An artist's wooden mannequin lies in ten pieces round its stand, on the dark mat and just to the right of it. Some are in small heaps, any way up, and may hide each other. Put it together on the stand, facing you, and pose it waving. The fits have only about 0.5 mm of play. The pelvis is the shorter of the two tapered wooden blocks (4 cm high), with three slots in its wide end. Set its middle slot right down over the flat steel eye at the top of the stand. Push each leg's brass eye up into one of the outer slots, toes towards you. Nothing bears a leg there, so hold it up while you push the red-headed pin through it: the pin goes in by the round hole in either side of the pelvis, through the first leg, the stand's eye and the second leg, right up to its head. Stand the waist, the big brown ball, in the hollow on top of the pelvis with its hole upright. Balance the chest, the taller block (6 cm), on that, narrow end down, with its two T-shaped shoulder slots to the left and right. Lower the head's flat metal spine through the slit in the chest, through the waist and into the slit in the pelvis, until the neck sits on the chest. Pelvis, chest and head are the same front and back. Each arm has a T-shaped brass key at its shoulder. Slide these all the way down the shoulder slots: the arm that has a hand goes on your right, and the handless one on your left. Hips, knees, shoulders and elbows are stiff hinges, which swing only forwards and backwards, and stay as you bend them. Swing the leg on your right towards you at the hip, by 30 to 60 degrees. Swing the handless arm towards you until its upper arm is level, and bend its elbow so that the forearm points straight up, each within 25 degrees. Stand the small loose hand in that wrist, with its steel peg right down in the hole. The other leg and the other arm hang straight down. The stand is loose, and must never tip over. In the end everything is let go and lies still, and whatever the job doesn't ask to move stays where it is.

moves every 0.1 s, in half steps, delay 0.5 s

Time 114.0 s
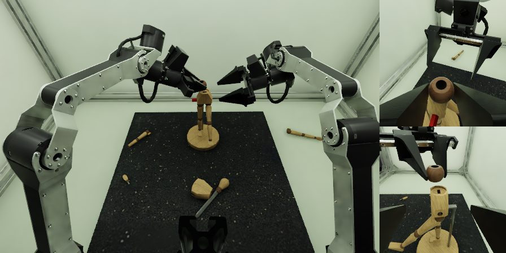C546 R523592377406534505506500600087 L511586377581551531535500406031

hold
hold
hold
hold
L500504500499500502490
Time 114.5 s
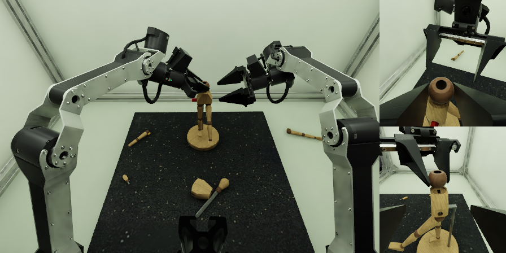C546 R523592377406534505506500600087 L514587377581550530535500406031

L500512500
L502514501499500504490
L502514501
L502510501
L500504500
L501504498
L501506498
L501506498
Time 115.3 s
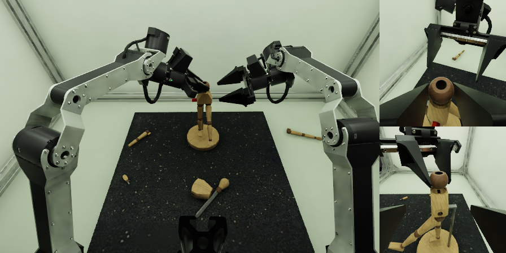C546 R523592377406534505506500600087 L514589378580552530535500406031

L501508498
L500504500
hold
hold
hold
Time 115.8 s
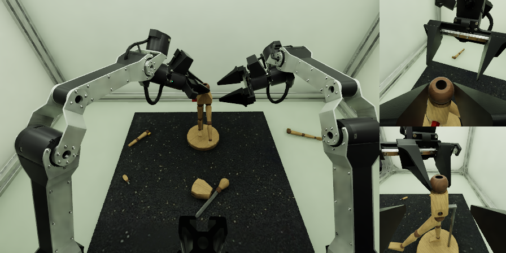C546 R523592377406534505506500600087 L514590378580552530535500406031

R505500472496504488494 L499500497502500501520
R508500441494506478494 L501500498502500501520
R503486448496504488500 L501502498501500503514
R505478444500504489500
R512490436498506482500
R516498422493506480500
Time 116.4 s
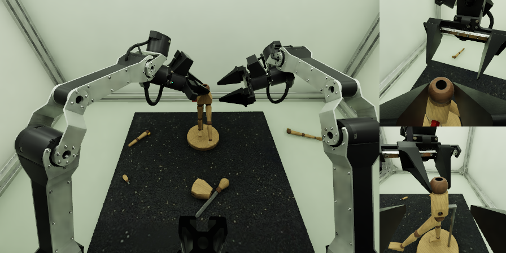C546 R524593376407536506506500600086 L514590378580552530535500406034

R514494420497504481500 L489492496
R517500419497504481500 L479486494
R518504421496506483500 L472480493
R517508423496506483500 L468480494
R517514423497504481500 L469482492
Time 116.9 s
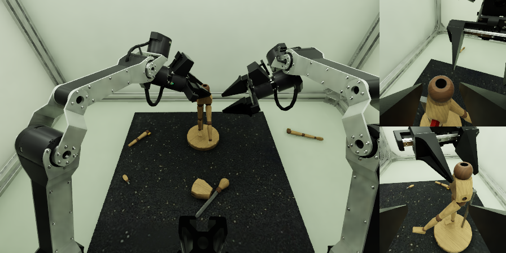C546 R526595362415552507512505599082 L514591378579553530535500406050

R516516427497504481500 L469482490
R515522429495506481500 L469482490
R513528430493506480500 L470482488
R511528433493504480500 L470482488
R508534436490504477500 L481488493
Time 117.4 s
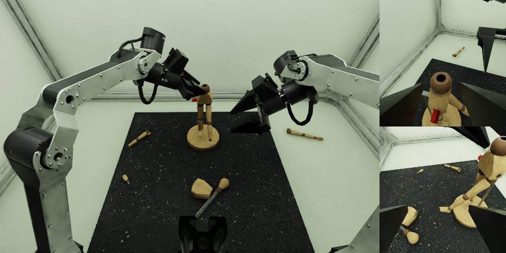C546 R531600344425566508517508598082 L509587376579553531535501406050

R505540438487504473500 L490496498
R498528456490502481500
R492528467489502479500
R488534471488506471500
R468540477485506468500
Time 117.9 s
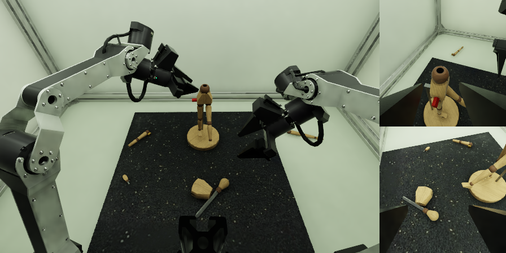C546 R534608329440579506525512596082 L503583374579553531536502407050

R456544485483504466500
R441542498487502467500
R432542503491502468500
R443532503494500476500
R442534499496502477500
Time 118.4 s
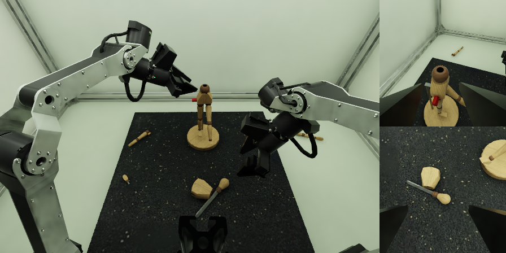C546 R533616321460592500534515593082 L503583374579553531536501407050

R443536497499504476500
R438536495501500477500
R459528495500500485500
R472528495499500491500
R482528497501502492500
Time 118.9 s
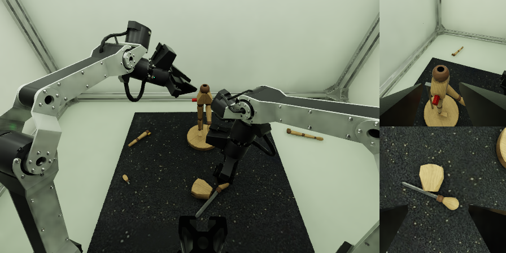C546 R521624322483598496542511590082 L503584374579553531536501407050

R481528499503502493500
R482524497
R486520499501500496500
R489516500
R487514499501500496500
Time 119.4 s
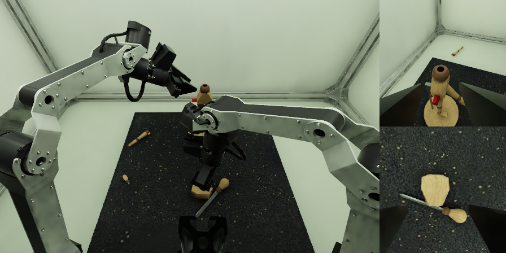C546 R512630320495600497545505589082 L503584374579553531536501407050

R487514501
R487514501501500498500
R491510501
R495506502
R495502502
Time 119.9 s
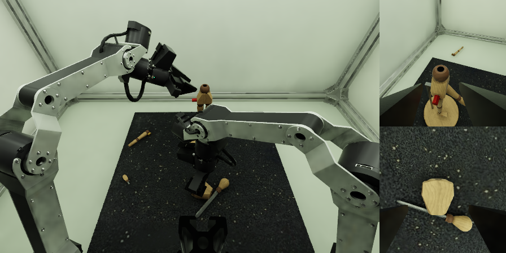C546 R509635320499600498545502589082 L503584374579553531536501407050

R497500503
R497498503
R497498503
R497498503
hold
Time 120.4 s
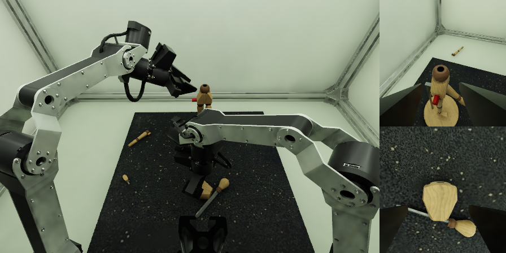C546 R508637319501600498545501589082 L503584374579553531536501407050

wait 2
R501518503
R501532503500502500500
R504540500
R508538497496504499500
R508528497
R505522498
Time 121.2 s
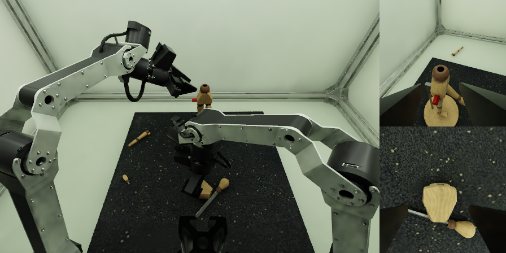C546 R507637320500600499545501589082 L503584374579553531536501407050

R505518498
R504516500
R505518498
R505518498
R505518498
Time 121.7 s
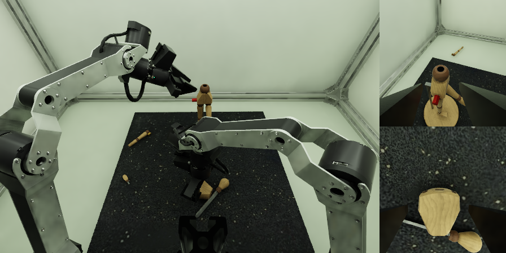C546 R507644320499600499546501589082 L503584374579553531536501407050

R505512498
R505506498
R504504500
R504502500
R504502500
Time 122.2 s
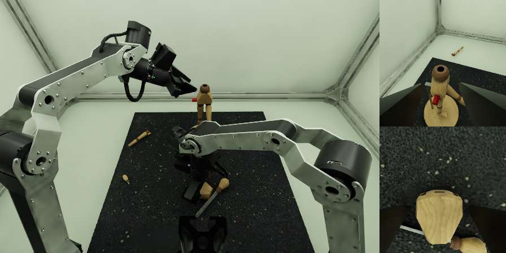C546 R507648320499600499546501589082 L503584374579553531536501407050

hold
hold
hold
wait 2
R500500500502500501492
R500500500502500501492
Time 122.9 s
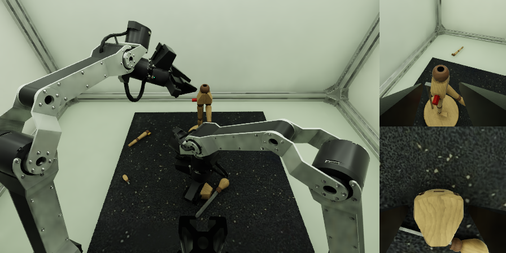C546 R507648320500600499547501589082 L503584374579553531536501407050

R500500500500500500484
R498498499500500500484
R497498501500500500484
R498498499500500500484
R498498499500500500484
R500500500500500500484
R500500500500500500492
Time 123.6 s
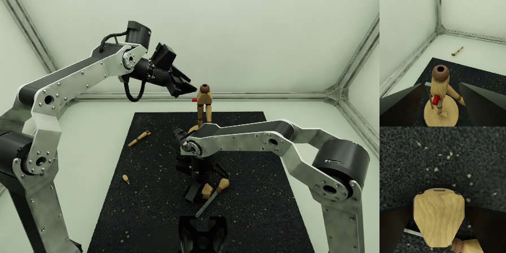C546 R508649320500600499547501588063 L503584374579553531536501407050

R500500500500500500492
R500500500500500500492
hold
hold
hold
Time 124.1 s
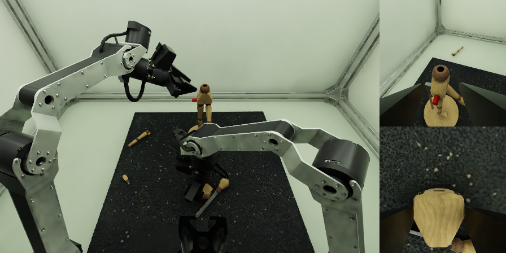C546 R508649320500600499547501588057 L503584374579553531536501407050

R499472502 L499508504500510496538
R497442503 L498516506500518494538
R498420510510502506490 L490528515499522491524
R500414515521504513490 L489532517498526488506
R506436511518504509490 L489526517499518491500
R510456513523506511490 L489526517499518491500
R515472517531510514490 L490526515501528487500
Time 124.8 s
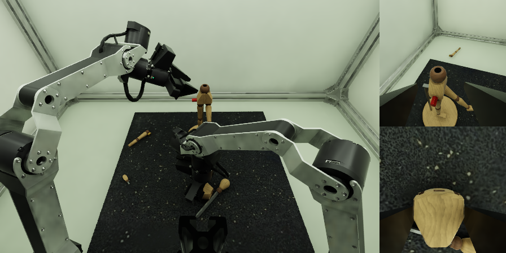C546 R508645319502600497547502588057 L503584373583550526529501404082

R511470526534512518490 L485526522500530483500
R504460534535510520490 L483536528498526482500
R497450546535512520490 L489528522498514488500
R495444550533514520490 L497516514
R496440554533514520490 L500502504
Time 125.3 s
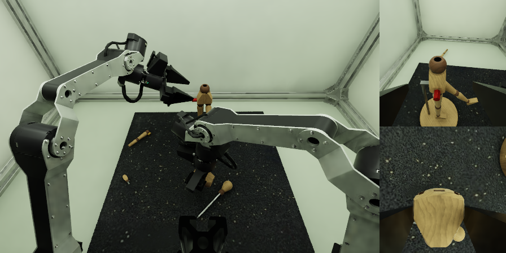C546 R509633324493599515552491585057 L501589375591542506506501400088

R497438557533514520490 L502494501
R501456537521510513490 L502496501
R501456535519510512490 L503496499
R499446540524512516490
R500450539522512515490
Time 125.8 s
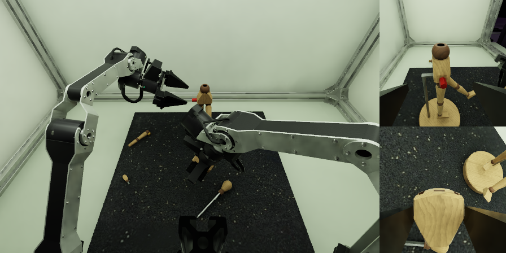C546 R508622334480588543562478575057 L498595378594535495495498400088

R502446537520512514490
R504440540522514515490
R502442539522512515490
R502436537522512515490
R506432539524514516490
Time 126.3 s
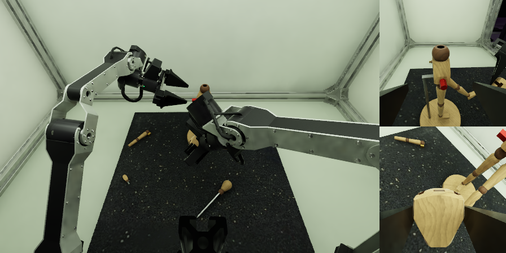C546 R507611343475576560571473564057 L498594378594534495495499400088

R506438535522512515490
R508436535522512515490
R511432537523514518490
R511440532520512514490
R513438533521514517490
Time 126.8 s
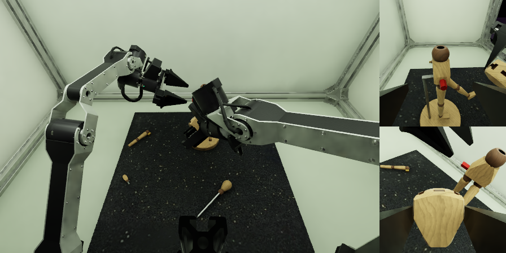C546 R507600351474564572579471554057 L498594378594534495495499400088

R513434537525516518490
R511446528520512514490
R512448530519514516490
R516442536524516522490
R515440549529520524490
